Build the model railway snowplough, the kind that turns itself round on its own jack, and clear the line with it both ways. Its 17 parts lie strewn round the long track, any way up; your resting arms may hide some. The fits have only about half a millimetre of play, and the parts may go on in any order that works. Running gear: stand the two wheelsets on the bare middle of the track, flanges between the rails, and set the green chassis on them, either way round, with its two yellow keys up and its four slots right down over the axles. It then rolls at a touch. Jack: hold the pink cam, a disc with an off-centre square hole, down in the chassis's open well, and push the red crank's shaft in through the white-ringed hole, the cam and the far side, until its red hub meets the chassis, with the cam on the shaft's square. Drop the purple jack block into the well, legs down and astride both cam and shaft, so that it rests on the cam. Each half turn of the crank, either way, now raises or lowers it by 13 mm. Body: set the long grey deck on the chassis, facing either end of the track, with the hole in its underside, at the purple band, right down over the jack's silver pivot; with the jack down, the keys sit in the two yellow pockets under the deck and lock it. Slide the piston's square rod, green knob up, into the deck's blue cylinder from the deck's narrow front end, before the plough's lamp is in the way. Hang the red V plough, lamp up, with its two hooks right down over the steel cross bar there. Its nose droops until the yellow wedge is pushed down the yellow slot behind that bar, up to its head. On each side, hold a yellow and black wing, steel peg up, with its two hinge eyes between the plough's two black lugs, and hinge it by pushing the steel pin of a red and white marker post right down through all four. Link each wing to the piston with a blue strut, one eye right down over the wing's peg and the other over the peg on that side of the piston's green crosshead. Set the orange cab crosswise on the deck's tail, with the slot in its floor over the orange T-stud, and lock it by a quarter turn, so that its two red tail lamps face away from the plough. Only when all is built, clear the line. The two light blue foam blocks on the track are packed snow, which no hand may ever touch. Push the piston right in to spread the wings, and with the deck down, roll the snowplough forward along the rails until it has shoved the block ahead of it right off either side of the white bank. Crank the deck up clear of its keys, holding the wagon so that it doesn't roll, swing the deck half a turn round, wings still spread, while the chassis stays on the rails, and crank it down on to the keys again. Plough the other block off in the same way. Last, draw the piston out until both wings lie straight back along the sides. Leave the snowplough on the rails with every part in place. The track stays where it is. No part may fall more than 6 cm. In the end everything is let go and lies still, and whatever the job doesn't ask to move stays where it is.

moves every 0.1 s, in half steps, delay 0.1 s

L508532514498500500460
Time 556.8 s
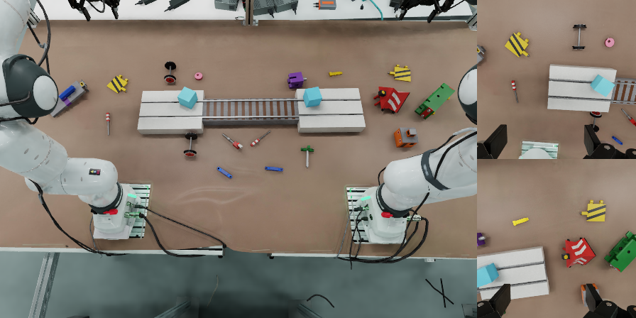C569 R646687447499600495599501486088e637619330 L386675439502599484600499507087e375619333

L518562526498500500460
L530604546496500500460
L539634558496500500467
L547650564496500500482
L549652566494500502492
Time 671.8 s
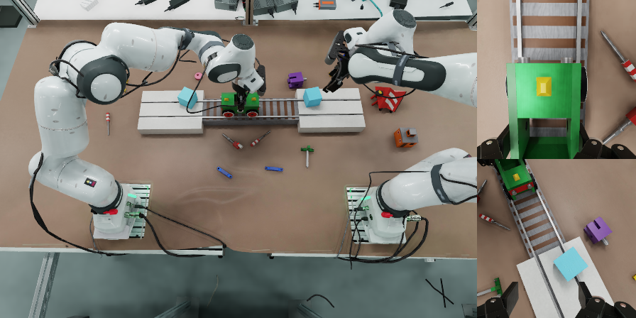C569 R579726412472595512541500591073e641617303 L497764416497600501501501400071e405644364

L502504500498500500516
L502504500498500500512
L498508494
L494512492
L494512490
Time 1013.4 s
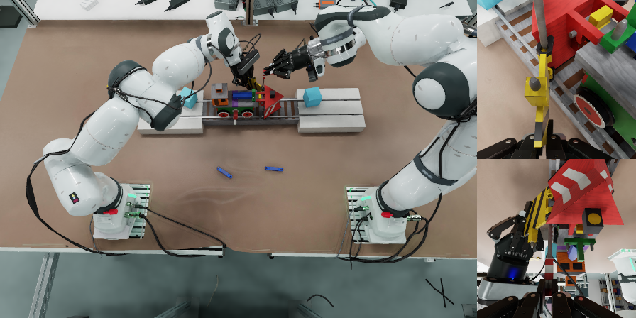C569 R522730430413549497504500400011e618626345 L508774440539587470438501422005e431670362

R500518502
R498520502
R498524502
R496526502
R496522502
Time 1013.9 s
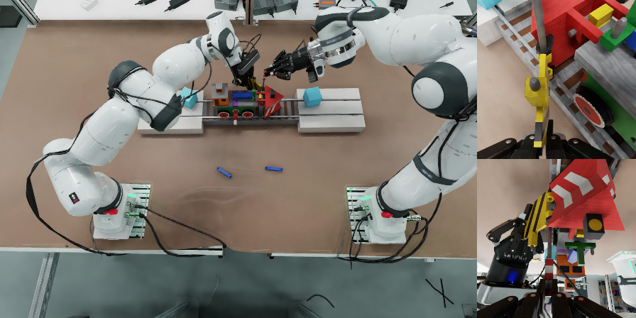C569 R522732430413550496505501400011e618627346 L508774440539587470438501422005e431670362

R494522502
R494522502
R494520504
R494524504
R494526504
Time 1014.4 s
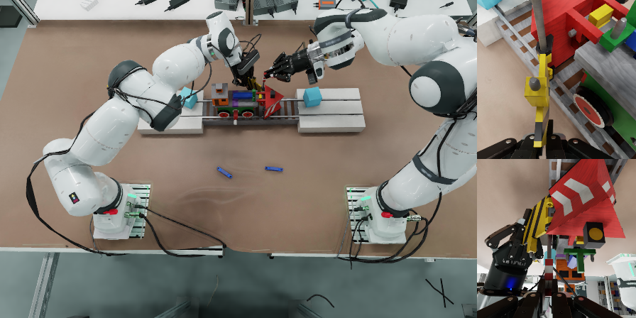C569 R522735429413550496505501400011e617628347 L508774440539587470438501422005e431670362

R494524504
R494524504
R492526504
R492522504
R492524504
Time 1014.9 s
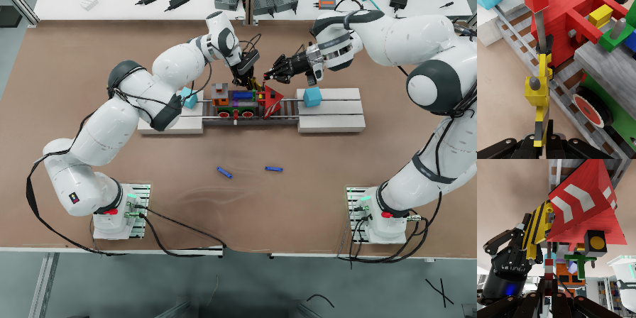C569 R522737430413550496505501400011e616629348 L508774440539587470438501422005e431669361

R492526504
R492524502
R492526502
R492526502
R492524502
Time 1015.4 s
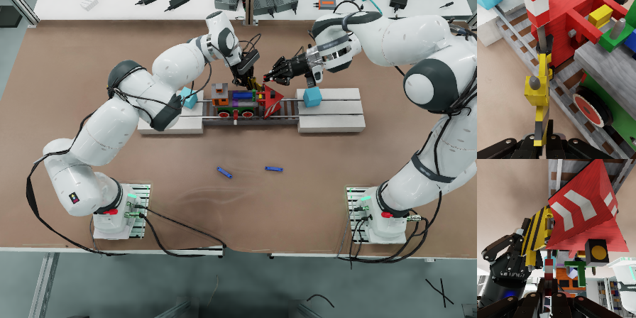C569 R522740430413549496505501400011e616630350 L508774440539587470438501422005e431669361

R492524502
R492526502
R492524502
R492524502
R492526502
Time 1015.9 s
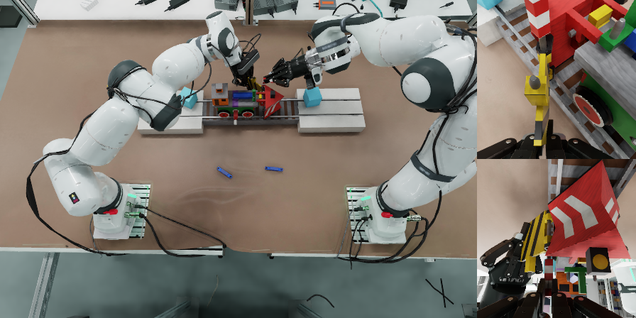C569 R522743430413549496505501400011e615631351 L508774440539587470438501422005e431669361

R492526502
R492526502
R494528502
R500500500500500500490
R500500500
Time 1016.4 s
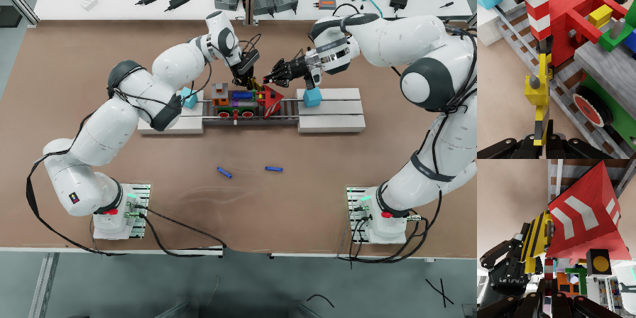C569 R522743430413549496505501400011e615631352 L508774440539587470438501422005e431669361

R500496500
R500496500
R498496502500502500490 L500500500500500500514
R494496504
R494502504
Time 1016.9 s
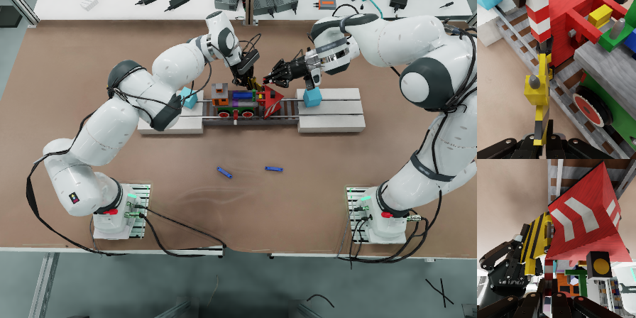C569 R522744430413549496505501400011e615631352 L508774440539587470438501422010e431669361

R494508504 L500500500500500500492
R494510504 L500500498500500500488
R494512504 L502500498500500500488
R494512504
R494510504
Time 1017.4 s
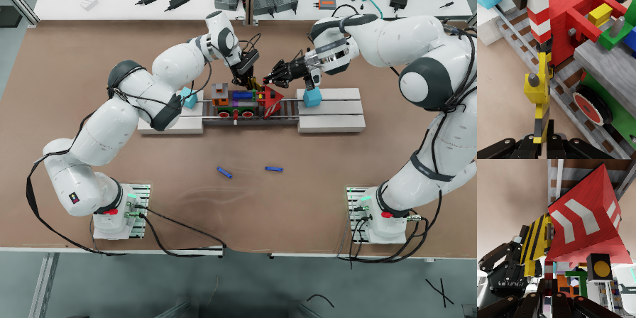C569 R522744430413549496505501400011e615631352 L508774441539587470438501422007e431669361

R494510502
R494512502
R494512502
R494514504
R494516504
R494516504
R494518502
R494518504
R494520504
R494520504
R494520502
R496520502
R496520502
R498518502
R498514502
R498512502
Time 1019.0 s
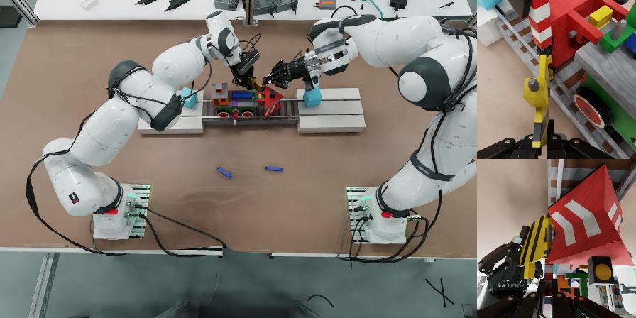C569 R521745430413548496505500400011e614632353 L508774440539587470437501422007e431669361

R498512502
R498512502
R500512502
R500510502
R500510502
R498508500498502498490
R498506500496500496490
R498506502494500496490
R498508502492500494490
R498508502494500494490
R498506500494500494490
R498504500
R500502500498500496490
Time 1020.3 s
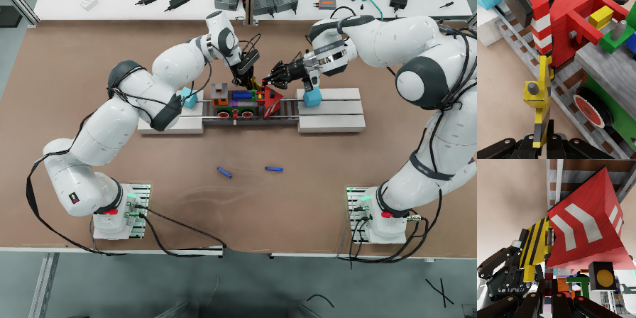C569 R521747430413548496504499400011e614633354 L508774440539587470438501422007e431669361

hold
R500504500498500498490
R500504500
R500504500
R502504500
R502504500
R502504500
R502504500
R502504500
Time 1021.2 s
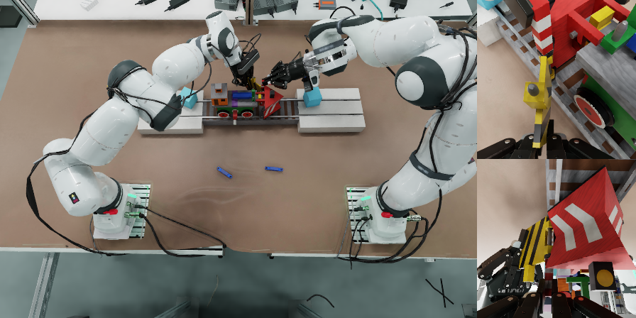C569 R521747430413549495504498400011e614633354 L508774440539587470438501422007e431669361

R502504498
R502504498
R502504498502500500514
R502504498500500500508
R502504498500500500508
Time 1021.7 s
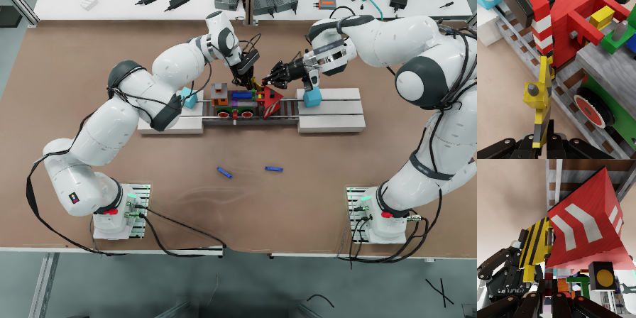C569 R521747430413549495504498400015e614633354 L508774440539587470438501422007e431669361

hold
R498486502
R498480504
R498478504
R498480504
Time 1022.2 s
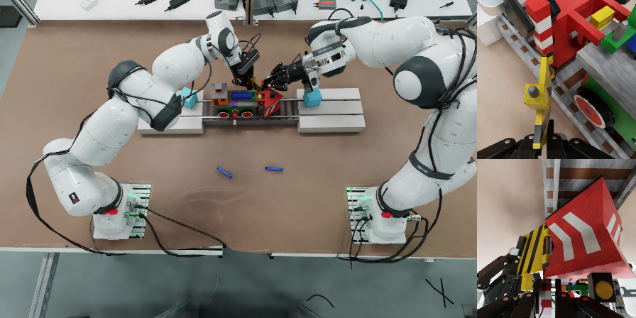C569 R521750430414550495504497400018e613634355 L508774440539587470438501422007e431669361

R500482500
R500486498
R502490496
R502496494
R502500494
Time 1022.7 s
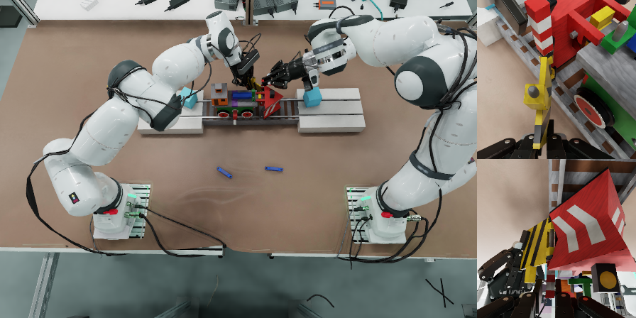C569 R521747431413549496504499400018e614633355 L508774440539587470438501422007e431669361

R502502494
R502502494
R502502496
hold
hold
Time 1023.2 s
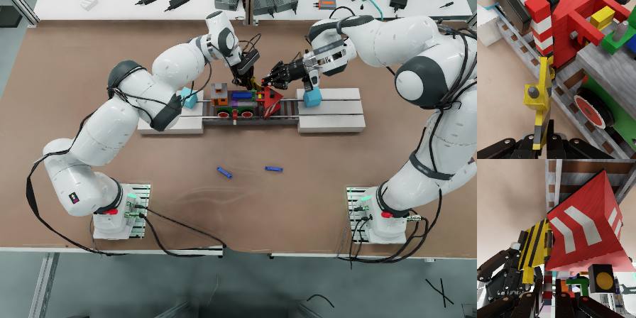C569 R521748430413549495505498400018e614633354 L508774440539587470438501422007e431669361

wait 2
R528482502
R556468505
R580454505
R594448503
R588454497 L498500498500496500500
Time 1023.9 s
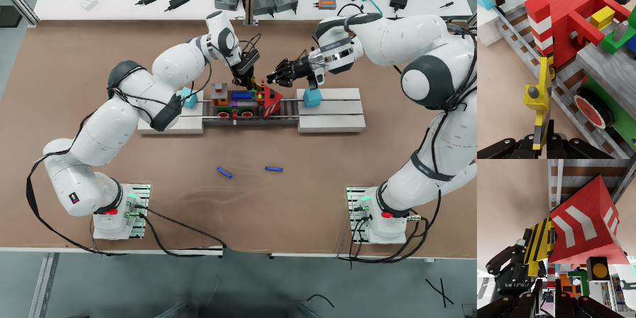C569 R527743431412547497503498400018e617631352 L508774440539587470438501422007e431669361

R576464493500496494500 L496500496500492500500
R548482490500496494500 L494500492498486500500
R524496488498496494500 L492500490500482500500
R510504490496496494500 L492500488500482498500
R504510492496496494500 L496498488498482496500
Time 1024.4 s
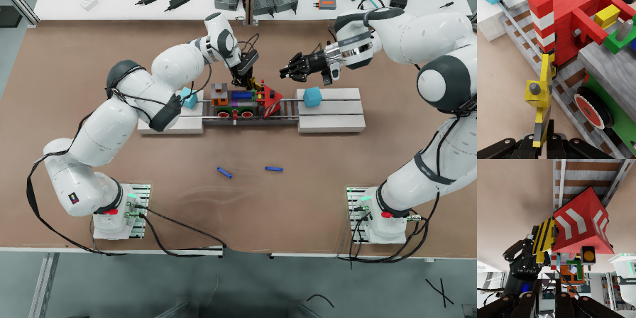C569 R538736432412547498502500400018e622627347 L507774440540588473443501418007e431667360

R504510494496496494500 L500494488498488496500
R504508496496496494500 L502494492498492496500
R502506498496496494500 L504494496498496496500
R500504502 L506494500
R498500504 L506496502
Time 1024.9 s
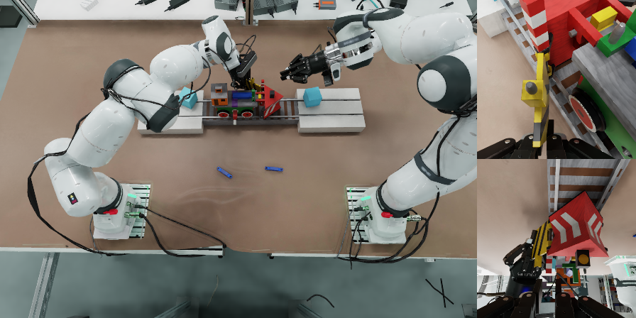C569 R539738430413549496504498400018e622626347 L506774438541588475447500415007e431664358

R496498508 L504496502
R496498506
R496500506
R498502504
R500504502
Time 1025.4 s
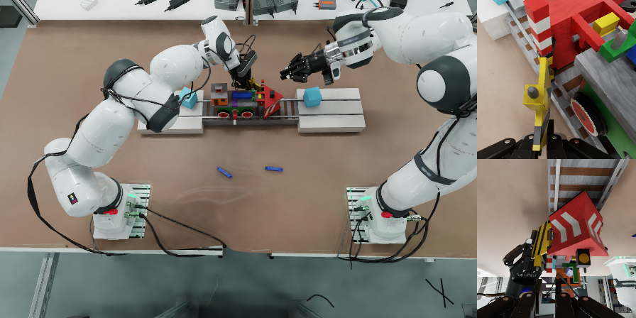C569 R538737431413549495505498400018e622626347 L507774438543587475448500415007e431664358

R500504502
R500506502
R500504502
R500504502
R500504502
R500504502
hold
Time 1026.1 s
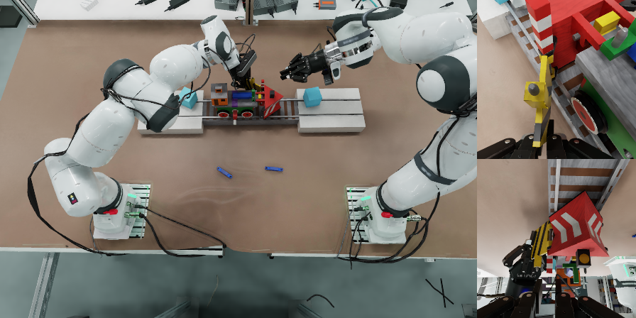C569 R539737431413549495505498400018e622627347 L507774439543587475448501415007e431664358

hold
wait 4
L502500500
L502500500500504500500
L504500502500508500500
L506500506500512500500
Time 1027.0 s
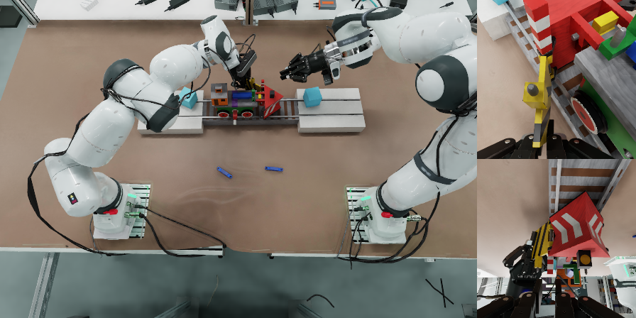C569 R538738431413549495505498400018e622627347 L507774439543587474447501415007e431664358

L506500508500512500500
L504502514500510502500
L502508516502508502500
L500512516502506504500
L498516516502504504500
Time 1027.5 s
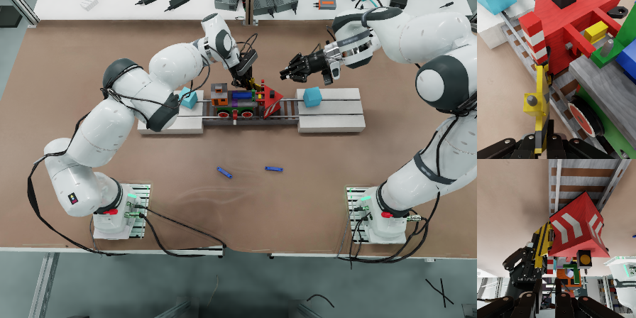C569 R538738431413549495505498400018e622627347 L508772438543586472443502418007e431664358

L498518514500504506500
L500516514
L502510510
L504504506
L506500500
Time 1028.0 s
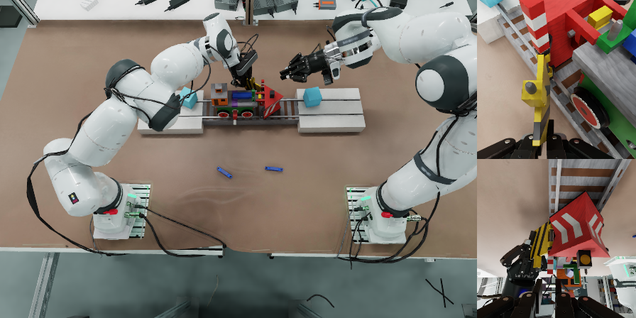C569 R538738431413549495505498400018e622627347 L507774440540587471441501419007e431667360

L504496498
L502494496
L500494496
L498496496
L498496496
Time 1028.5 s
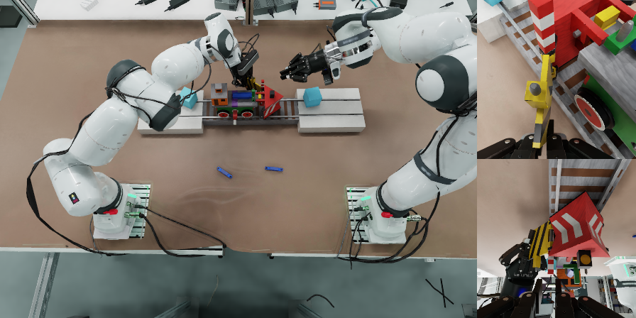C569 R538738431413549495504498400018e622627347 L508774440540587472441500419007e431668361

L498496496
L498496496
L498496496
L498496496
L498496496
L498496496
L498496496
L498498496
L498498498
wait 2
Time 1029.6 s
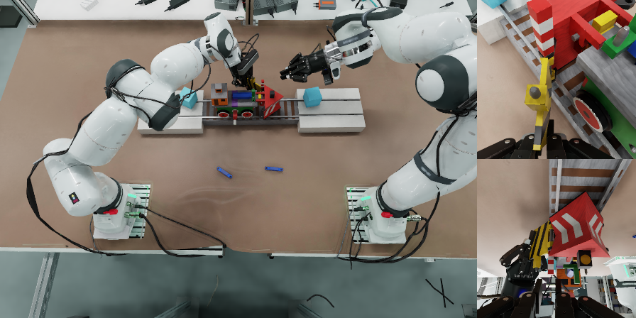C569 R538738431413549495505498400018e622627347 L508774440541587471442500419007e431667361

hold
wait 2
L500502502502500500508
L500502502502500500508
L500502502502500500508
hold
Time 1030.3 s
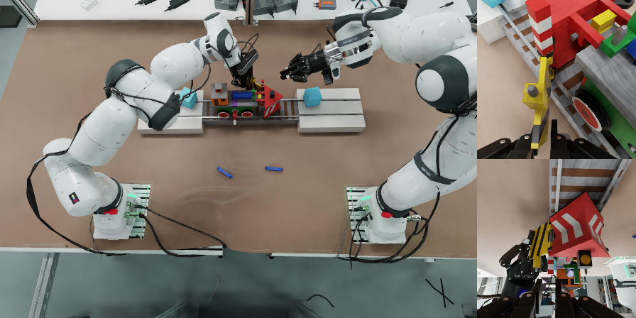C569 R538738431413549495505498400018e622627347 L508774439540587471442500419015e431667360

hold
hold
hold
hold
hold
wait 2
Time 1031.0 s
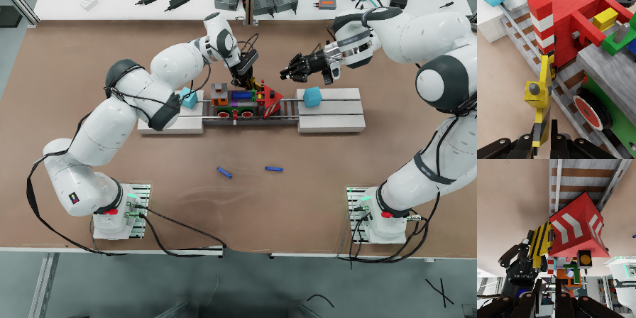C569 R538738431413549495505498400018e622627347 L508774440540587472442501419015e431667360

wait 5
R504494496510496498500 L492484504500500500540
R510488494520492496500 L486470510500500500540
R516486492528486492500 L478456514500500500540
R522486490534484488500 L472448518500500500540
R526486490538482486500 L468442518498500500540
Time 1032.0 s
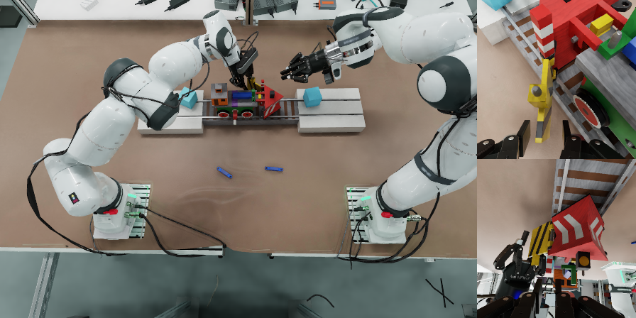C569 R539737430414550495510507401018e622626346 L507770441541587473442502419046e430665360

R528488488542480486500 L466440516496500500535
R536490482556470481500 L454424520494498500523
R544490478568460477500 L444410525494496502511
R552486474582446473500 L414430523486476510500
R556480471590438469500 L388454517480456520500
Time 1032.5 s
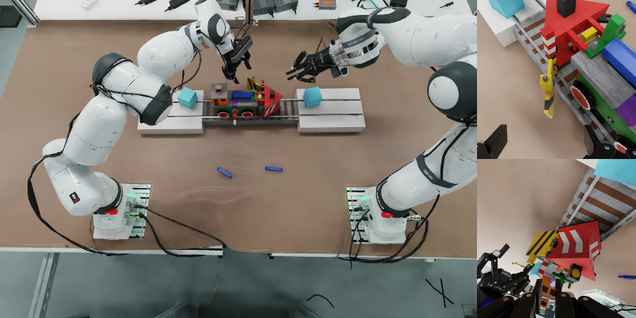C569 R546735428420560496531537412018e625623339 L500758446541588474443503418087e426658360

R558476469592430467500 L370482509474440526500
R558476467592426467500 L364500501472432528500
R558474467588420465500 L366506497474428528500
R560476467586418465500 L366506499476426528500
R560476469582414463500 L368504501478424528500
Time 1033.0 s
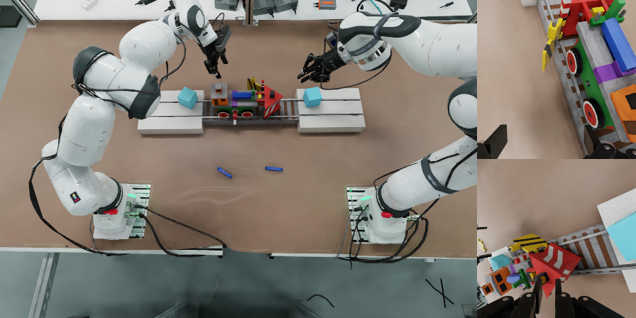C569 R557733423435576500572562469018e629618326 L476755449536590476476484404087e420650358

R558474469578410463500 L370502503480422528500
R556474471574406463500 L372500503482422528500
R554472471570404463500 L374500505482422528500
R552472472564406463500 L374500507484422526500
R550472474558408465500 L374498509484422526500
